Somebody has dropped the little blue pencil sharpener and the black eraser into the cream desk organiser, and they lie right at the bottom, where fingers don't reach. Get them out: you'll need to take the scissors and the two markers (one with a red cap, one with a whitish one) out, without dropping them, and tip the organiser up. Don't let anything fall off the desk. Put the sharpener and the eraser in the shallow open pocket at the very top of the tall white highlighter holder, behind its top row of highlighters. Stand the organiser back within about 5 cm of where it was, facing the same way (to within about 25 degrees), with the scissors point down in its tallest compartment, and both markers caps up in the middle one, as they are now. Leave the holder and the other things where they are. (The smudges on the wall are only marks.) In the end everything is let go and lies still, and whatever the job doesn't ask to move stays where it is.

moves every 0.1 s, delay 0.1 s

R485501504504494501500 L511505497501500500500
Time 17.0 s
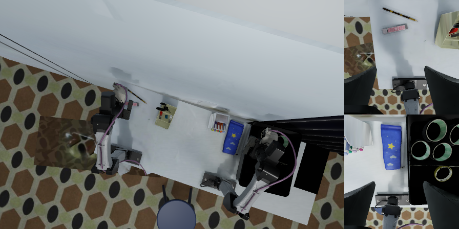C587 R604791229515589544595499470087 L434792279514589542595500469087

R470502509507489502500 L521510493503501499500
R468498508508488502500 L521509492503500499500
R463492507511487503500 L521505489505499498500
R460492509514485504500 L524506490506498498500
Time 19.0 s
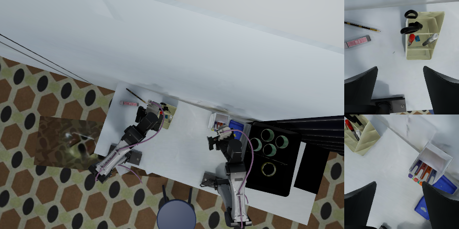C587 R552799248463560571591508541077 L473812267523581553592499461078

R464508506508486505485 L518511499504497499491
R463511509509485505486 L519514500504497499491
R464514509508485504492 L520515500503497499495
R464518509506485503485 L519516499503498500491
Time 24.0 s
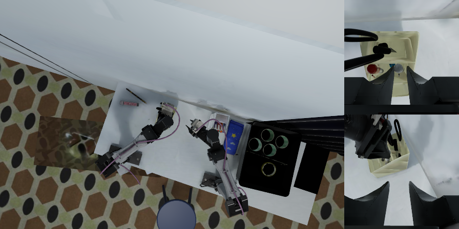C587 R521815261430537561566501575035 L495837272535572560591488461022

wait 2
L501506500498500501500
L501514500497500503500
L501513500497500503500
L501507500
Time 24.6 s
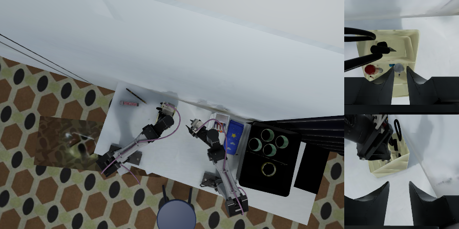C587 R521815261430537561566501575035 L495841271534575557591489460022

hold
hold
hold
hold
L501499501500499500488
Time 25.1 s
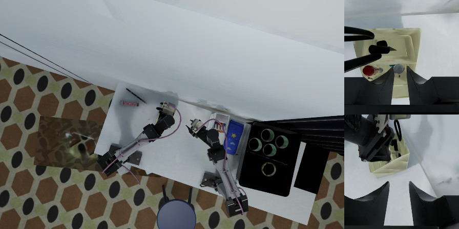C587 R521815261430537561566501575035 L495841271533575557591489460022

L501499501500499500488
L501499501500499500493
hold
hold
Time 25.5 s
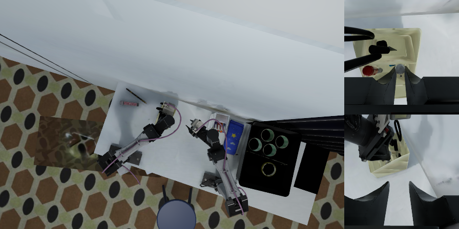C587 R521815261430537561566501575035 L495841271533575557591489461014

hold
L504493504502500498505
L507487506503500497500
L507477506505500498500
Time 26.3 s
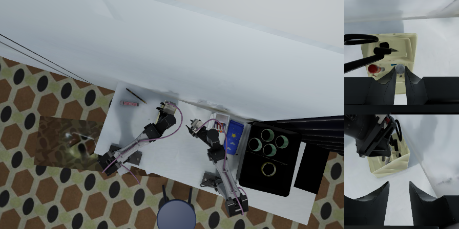C587 R521815261430537561566501575035 L495833272530575559592494462014

L501437504510500500500
L501435504510500500500
L500437503510501500500
L500456503508501499500
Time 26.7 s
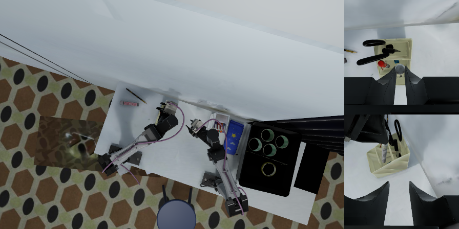C587 R521815261430537561566501575035 L495816273527573563592499461014

L500474502506501499500
L499487500504501499500
L500490500504501499500
L500490500504501499500
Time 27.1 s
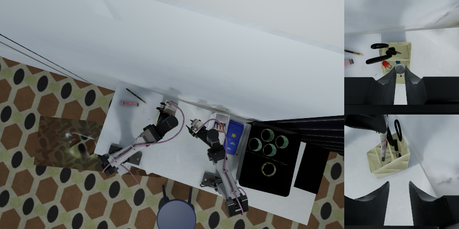C587 R521815261430537561566501575035 L495812274527572564592500461014

L500489500503501499500
L500490500503501498500
L500490500503500498500
L500493499
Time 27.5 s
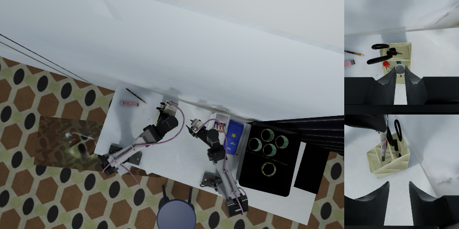C587 R521815261430537561566501575035 L495811273527570566592501461014

L501496500
L501498501
hold
hold
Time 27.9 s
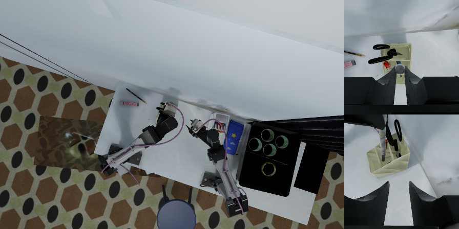C587 R521815261430537561566501575035 L495810273528569566592501461014

L487503496495500501500
L472506491489500504500
L463509486485501505500
L462509486484501504500
L464511484483502504500
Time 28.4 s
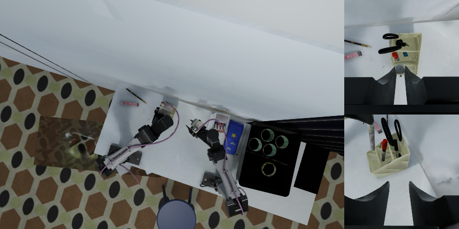C587 R521815261430537561566501575035 L484811271522578559593502463014

L465513482482502504500
L466518481482502504500
L467521481482503504500
L466525479481503504500
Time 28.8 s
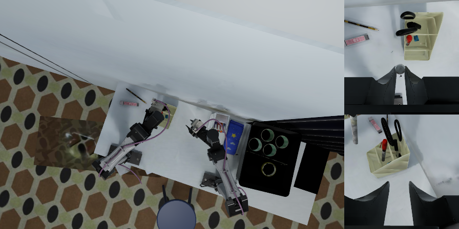C587 R521815261430537561566501575035 L472813267517586548593502464014

R491500505499496499500 L466534477480503506500
R482499510499493498500 L467539476479503506500
R474496514500489498500 L467541475479503506500
R479488511502490500500 L477531479483503504500
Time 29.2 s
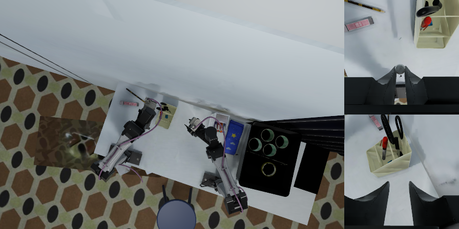C587 R519818262429541557564503577035 L462820264512593536593502464014

R478484511503489500500 L478530479484503503500
R475485511502488500500 L475533478483502504500
R470486514503486500500 L468540475481501505500
R477488509503489500500 L476532477483502504500
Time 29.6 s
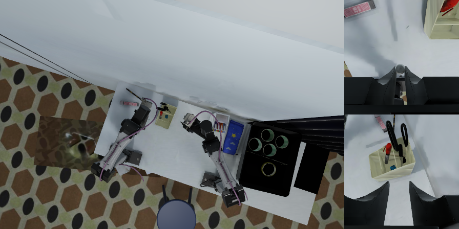C587 R512818267425543551557502582035 L454827261507597525593503463014

R477488509502488500500 L476531477483502503500
R476488510502488500500 L475533476482502503500
R472488514503486500500 L469539473480501505500
R478490508502488501500 L478531477483502503500
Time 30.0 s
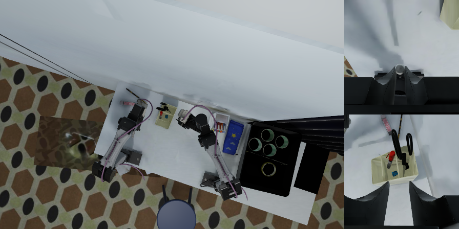C587 R504818271421545542548503588035 L444836256501599512593503463014

R478491508503488501500 L479533478483502503500
R476491509502487501500 L477536478482501503500
R474492511502486501500 L475539477481500503500
R470496512502484500495 L483541481484501502500
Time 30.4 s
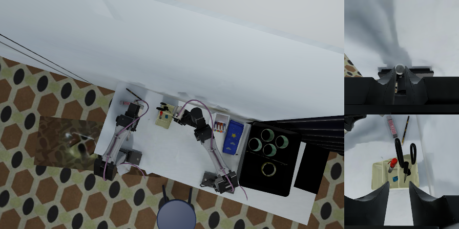C587 R499818274418546535541503591035 L437843253497600502593503463014

R468498513502482500495 L491542487488501501500
R475495509503485501500 L495532486490501500500
R476495508503485502500 L497530485490500500500
R478493508503486502500 L498529488492499500500
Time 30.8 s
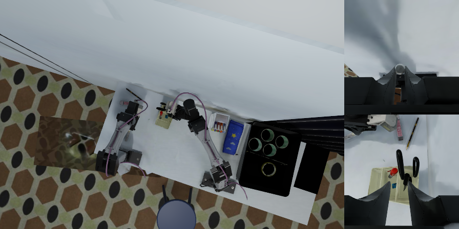C587 R491822278416549522528505596031 L435853254495600497592503461014

R476493510504486502500 L499531487491499500500
R482495505503489502500 L498525483490499500500
R489493501503492503500 L497522482490499500500
R494490499503495503500 L498521484492499500500
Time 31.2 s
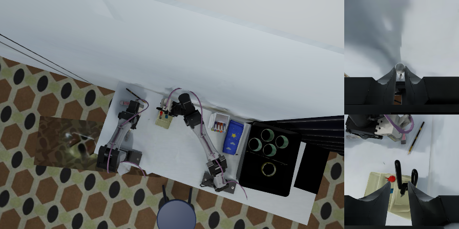C587 R486823281415550515519504598031 L435859255495600496592503461014

R495489499502496503500 L498522484492499500500
R495490499502496503500 L498521484492499500500
R495490499502496503500 L498520483491499499500
R497493499501497502500 L498519483491499499500
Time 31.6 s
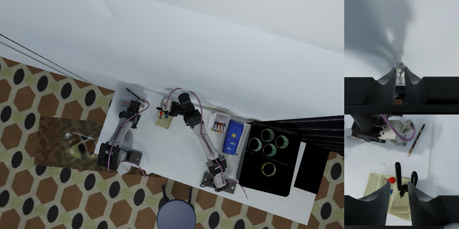C587 R485821281413548514517502599031 L435862256495600497592503461014

R498498498 L498519483492499499500
L498517482492499500500
R499502500 L498514482492498500500
L497512481492498500500
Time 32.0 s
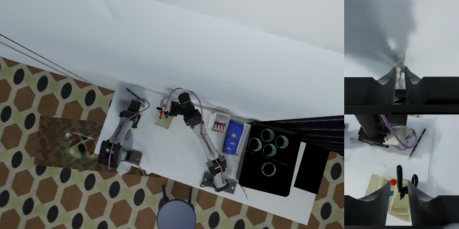C587 R485820281413547513515502599031 L435864257495600496592503461014

L498511481492498499500
L498511481492499499500
L498511481492499500500
L499508485493499499500
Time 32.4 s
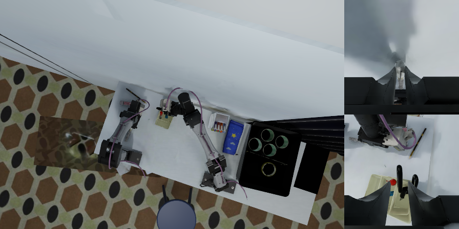C587 R485820281413547512515502599031 L435866254494600493592502461014

L500504491496499499515
L501502494497499499515
L501501496498499499510
L501501498
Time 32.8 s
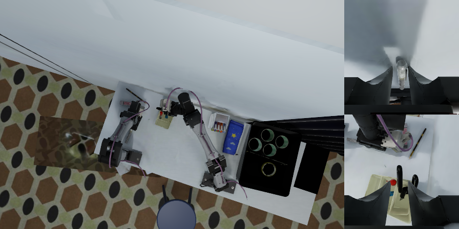C587 R485820281413547512515502599031 L435867253495599490592501461028

L501501498
L501501498
L501501498
L501501498
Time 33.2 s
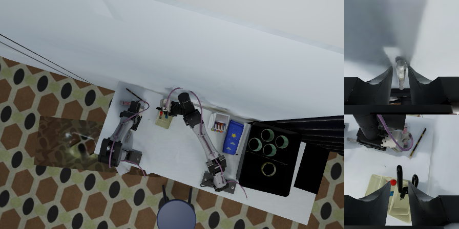C587 R485820281413547512515502599031 L435867253495599490592501462028

L501501498
L501501498
L500501498
L500501498
L501501498
L501501498
L501501498
hold
L501501498
L500501498
L500501498
R495505500 L501501498
R490511501 L501501498
R486516502 L500501498
R485523502 L500501498
R486528502497501499500
R486529502497501499500 L501501498
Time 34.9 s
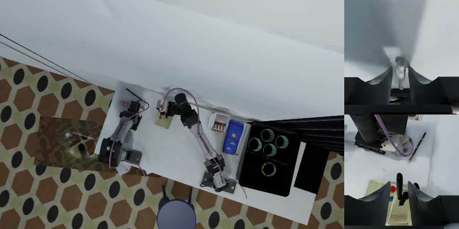C587 R480822281412546513514499599031 L435867253495599490592501462028

R492523500496501499500 L501501498
R497519499496501499500 L500501498
R501514500497501499500 L500501498
R502512500497501499500 L500501498
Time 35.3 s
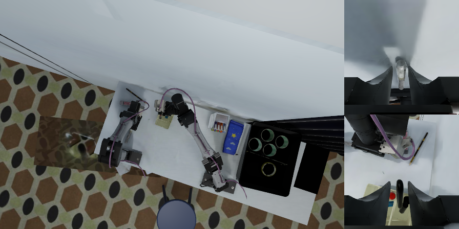C587 R477825281412546513514500599031 L435867253495599490592501462028

R502513500497501499500 L501501498
R502512500497501499500 L500501498
R502512500497501499470 L500501498
R502511499498501499470 L501501498
R502508500499501499488 L501501498
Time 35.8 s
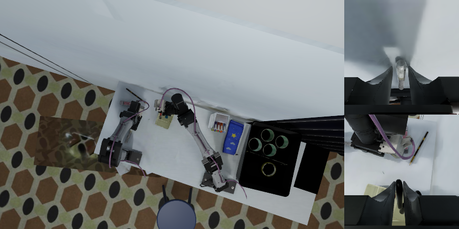C587 R477827282412546513515501599011 L435867253495599490592501462028

R502506499499500499491 L501501498
R502506499499500499491 L500501498
R502506499499500499491 L500501498
R502506499 L501486498
R502506499 L501471498
